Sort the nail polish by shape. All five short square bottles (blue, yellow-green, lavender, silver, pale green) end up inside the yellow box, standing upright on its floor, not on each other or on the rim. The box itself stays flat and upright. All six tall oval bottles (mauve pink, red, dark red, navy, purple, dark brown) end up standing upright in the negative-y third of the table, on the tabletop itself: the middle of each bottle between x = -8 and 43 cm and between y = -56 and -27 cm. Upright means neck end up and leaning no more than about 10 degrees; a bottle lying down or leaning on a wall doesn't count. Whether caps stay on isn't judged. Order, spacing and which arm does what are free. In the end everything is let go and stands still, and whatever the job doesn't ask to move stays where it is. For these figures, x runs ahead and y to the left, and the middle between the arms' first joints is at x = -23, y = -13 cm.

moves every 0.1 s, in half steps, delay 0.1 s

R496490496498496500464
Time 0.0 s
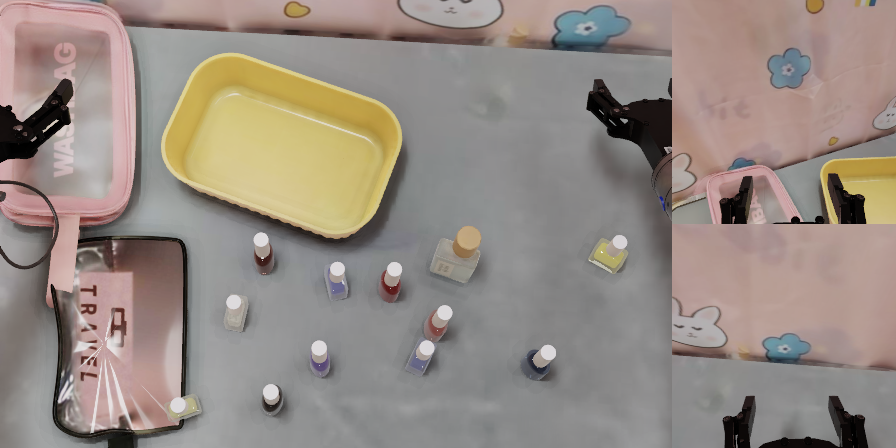C573 R578712348497557582600501503070e581703220 L435681336536527589593500463071e431707211

R493480493496492500464
R487480487496482498476
R480490482494476499493
R482496475490474497500 L504502496494510503463
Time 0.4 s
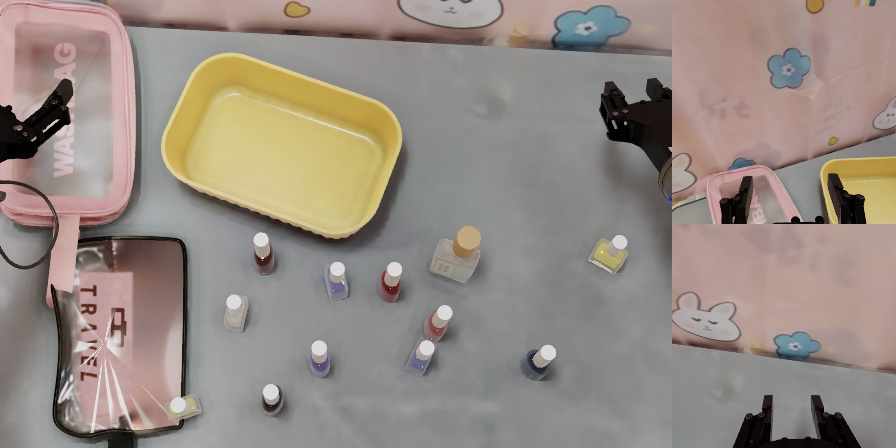C573 R575710345489560579599502512036e586702220 L435681336536527589593500463071e430706212

R480496476490470495500 L507506493488520505463
R482496475492470495500 L503506494487522507476
R484498475490470495500 L503508494487524509494
R482500475489470493500e571448508 L505508492487526511500
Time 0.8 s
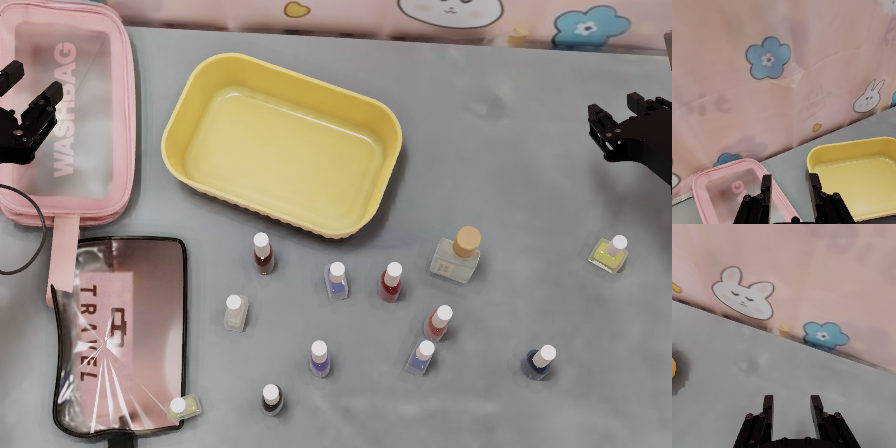C573 R570709339473566570594502534035e599695221 L437683334547535581586499450035e420703214

R484498477491472493500 L507510491485526511500
R484500475491470491500 L509512491485526511500
R484500475491470491500 L509512489485526513500e417440517
R484500477491472491500 L509512489485526515500e417430515
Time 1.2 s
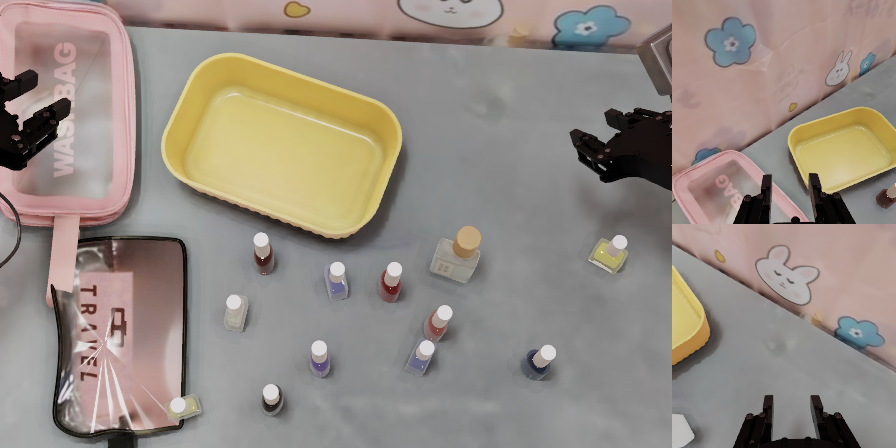C573 R565709334462572558584501554035e611685223 L439684332559547566575499434035e405695219

R482500475491472493500 L507516487485524517500
R482500477491470491500e536444521 L511516487487526515500
R486500477493470489500e530444524 L513514487487526517500e442424523
R486498477495470488500 L513514487488524519500e442414523
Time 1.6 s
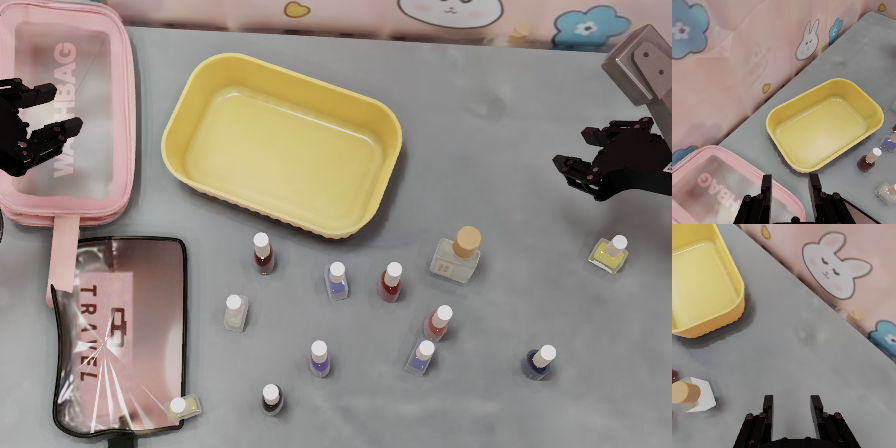C573 R560710328454578543570502571035e618676227 L442687329564559549561499421035e392682223

R484498477493472491500 L509518485488522521500
R482498477493472491500 L514520481488522521500
R482498479495470488500 L518518480490522521500e473430530
R482498477497470488500 L520518480490522523500e477430532
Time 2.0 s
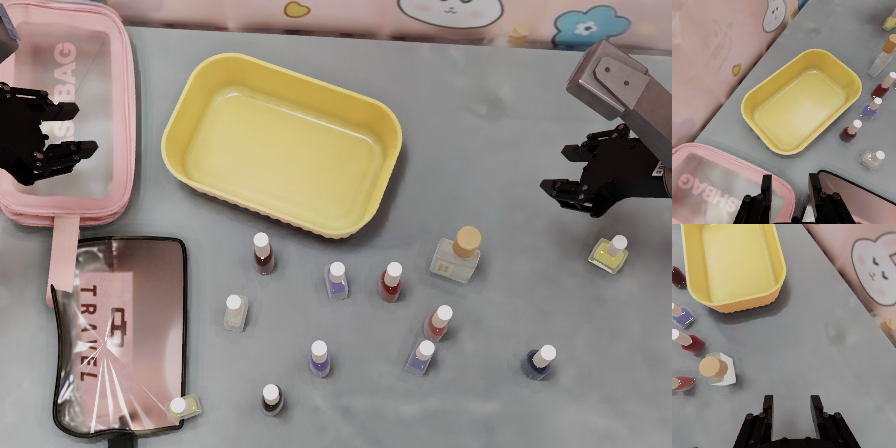C573 R556710322452583529553501585035e620668232 L446691325562572532547499412035e384668229

R480498478497472490500 L516522479490520525500
R478500476495470490500 L526524472490520525500
R478500478497470488500e501458530 L535526469492520525500
R478498478499470488500e503452530 L545528464494516523500e505478534
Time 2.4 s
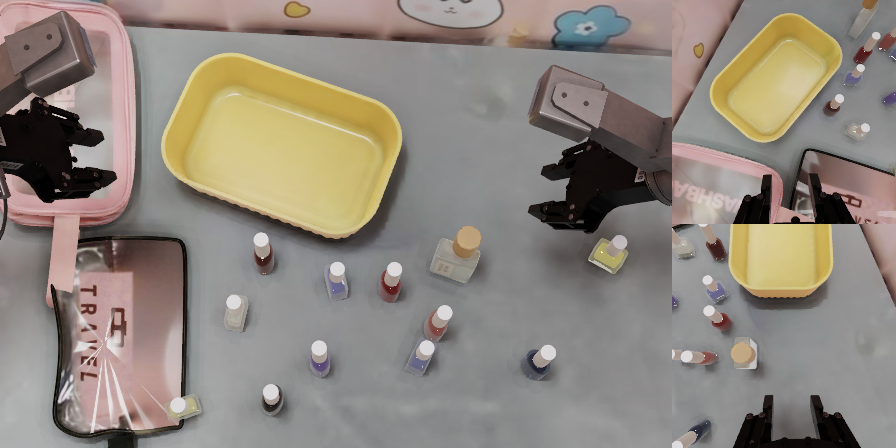C573 R551710317453587515533501594035e620663237 L449696319551584518534499406035e382659236

R484496477499470488500 L547530460494512521500e505476530
R482498477499470488500 L541532458496510518500
R478500478499470488500 L543532460497508514500
R476500476499470488500e490460529 L541530460497506510500
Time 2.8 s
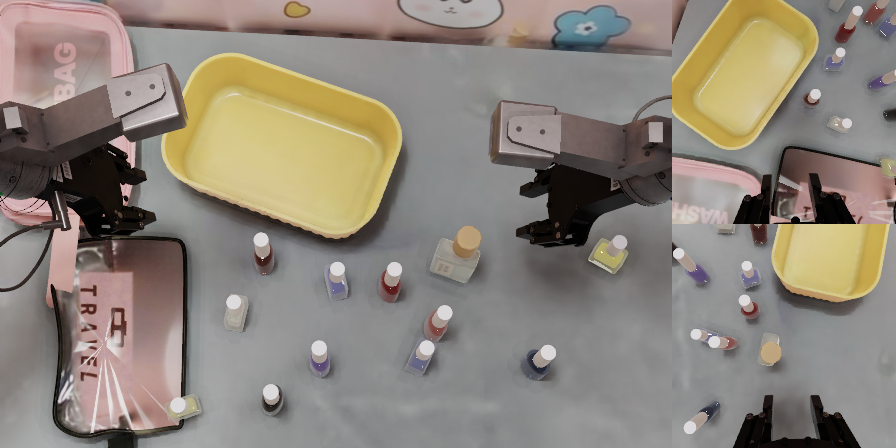C573 R547710311458591504511500599035e619656242 L458703312540591511527500404035e384657241

R476498478501470488500e492454529 L539528465497504508500e505494514
R482498479503470488500 L533524469499502506500e503490512
R478498476503470488500 L528522472
R476502474503470488500 L526520474
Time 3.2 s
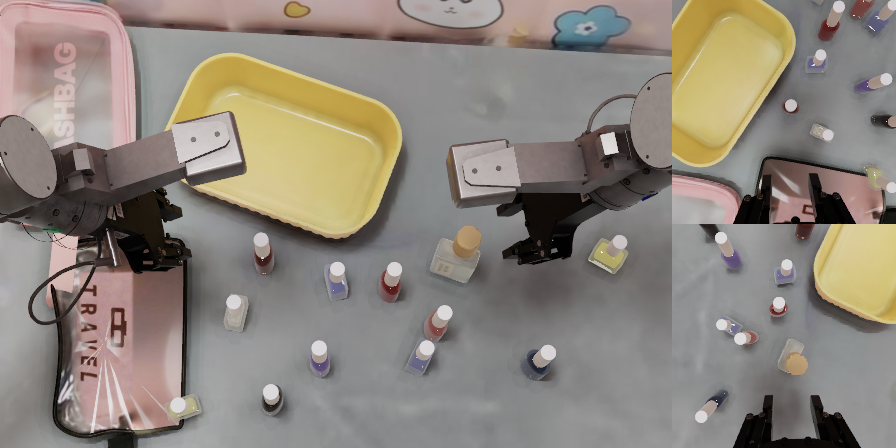C573 R543710306466594496489500599035e617650248 L465708305535593509525500403035e385657244

R474500474503468490500e484460527 L526522472498502502500
R478502474503468490500e484456525 L524520476e503496508
R480500478505470488500 L522518480e501494508
R480502478503472490500 L515514483
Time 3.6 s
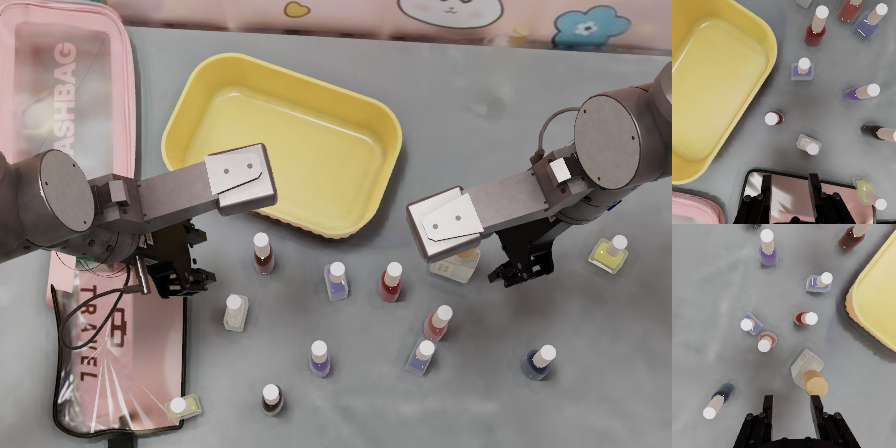C573 R538711301475596492468500595035e614643252 L470712300534594508525499403035e386658245

R480502478503474492500 L517512483
R484504481503478492500e485464517 L517514483
R485504483505478492500e483460515 L515512485
R489502487505480494500 L513512487e497472510
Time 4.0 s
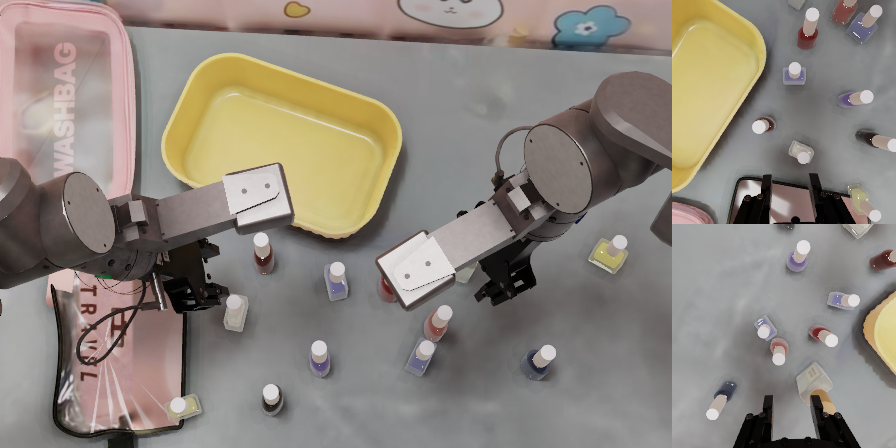C573 R534711297482598490451500587035e611639256 L473715297534594508524499403035e386658245

R487504485503482494500 L509510489e497474510
R489506487503484494500 L505508494
R489506485504484496500e485460511 L507508491
R491506489502486496500e485452509 L505504494
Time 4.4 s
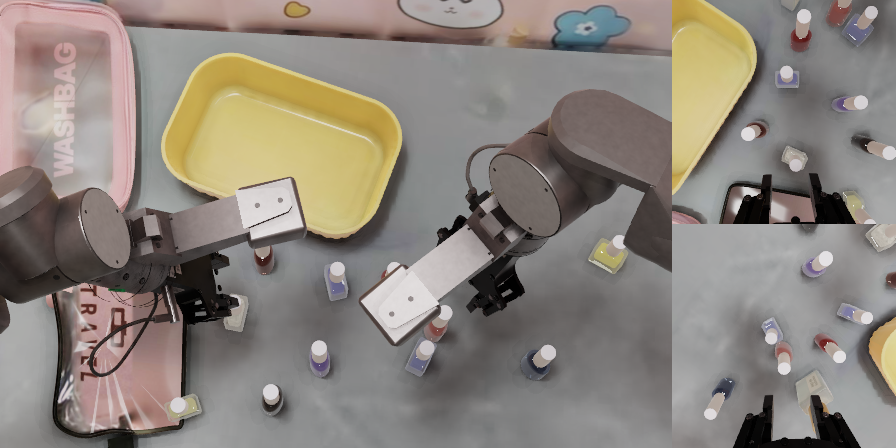C573 R532712294487599491441500581035e608635259 L475717296534594508525500403035e386655247

R497502492503488494500 L504502496e498488504
R493504493504490498500 Le499484506
R493508493504490498500
R493510493502490498500e481462508
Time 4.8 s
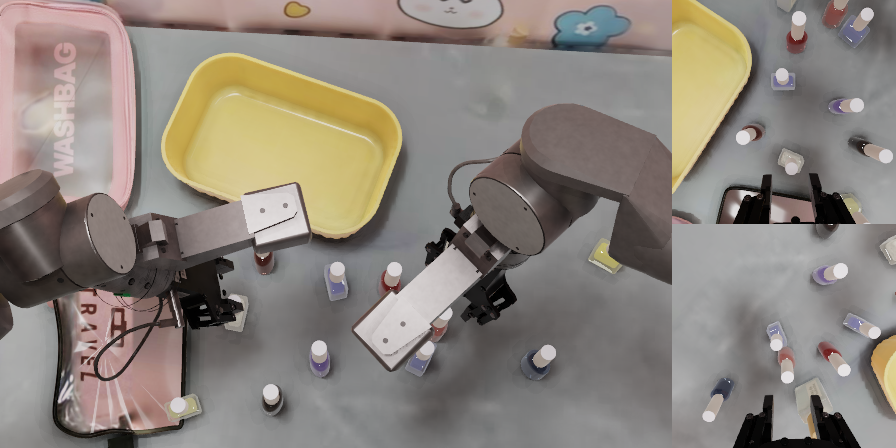C573 R530713293490599492435499576035e605629260 L476717295534594508524499403035e386654247

R493510491502490498500e479454508
R502508498504494496500
R498510496502496498500
R498508498e490486505 Le498486504
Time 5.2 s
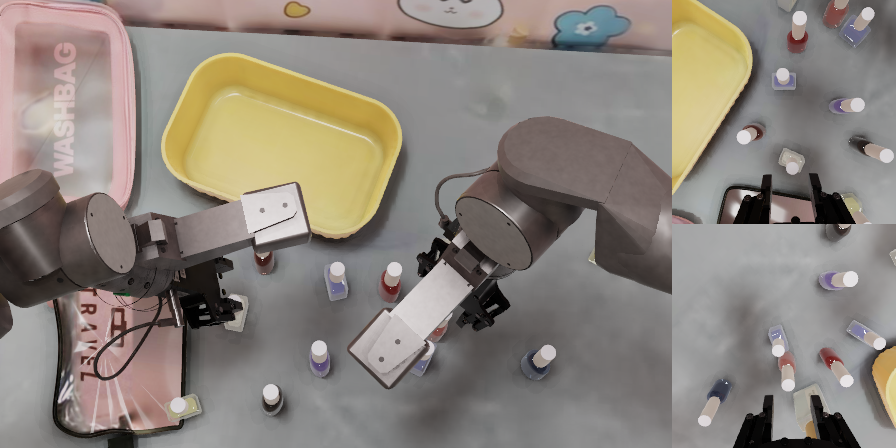C573 R529715292492599493431499572035e603624261 L476717295534594508524500403035e386654247

R500504498e492486503 Le498486504
L496500502
hold
hold
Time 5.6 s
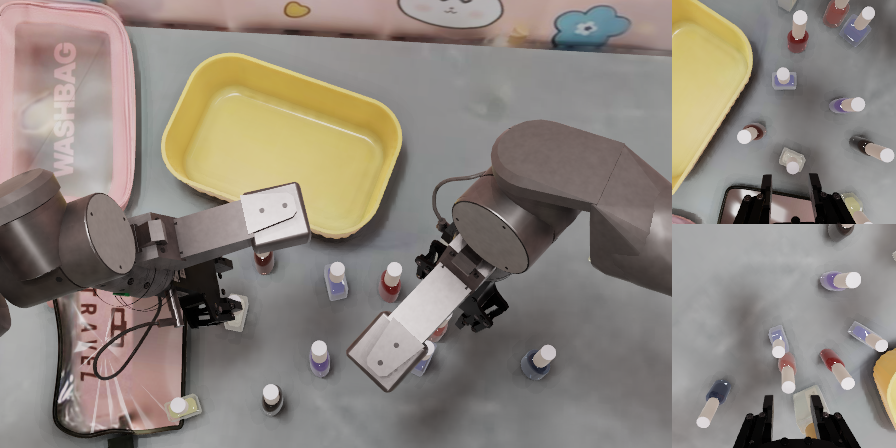C573 R529716291492599493430499572035e602623261 L476717295534594508524500403035e386652248

hold
hold
hold
hold
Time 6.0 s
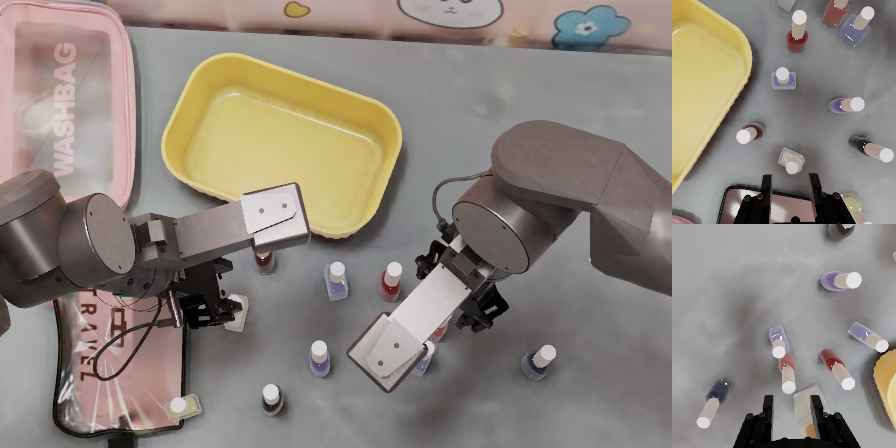C573 R529716291492599493430499572035e602623261 L476717295534594508524500403035e386652248

hold
R502522498 L502518498
R502544498 L504538496
R504552496 L503552490
R502546498e487508509 L501554494
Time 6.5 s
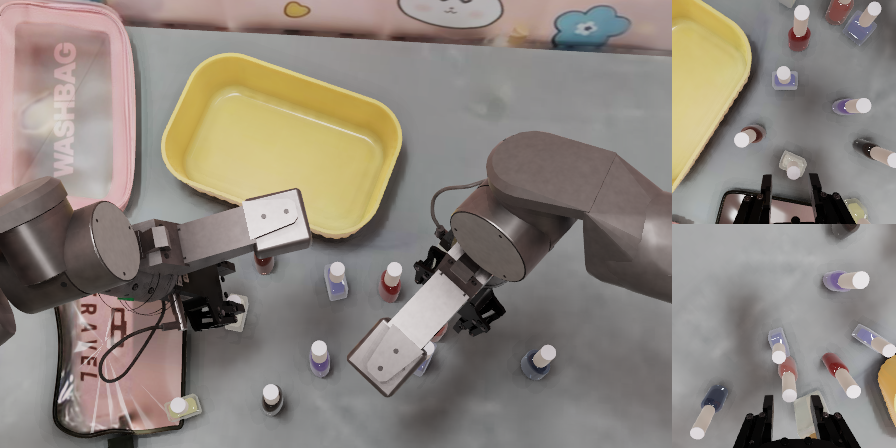C573 R529721291492599494430499571035e601624262 L476722295534594509524500403035e386654247

R502534500e487500509 L500546496
R504524500 L500538496
R502510502500500498473 L500528496
R502506502500500498473 L500522496e501494506
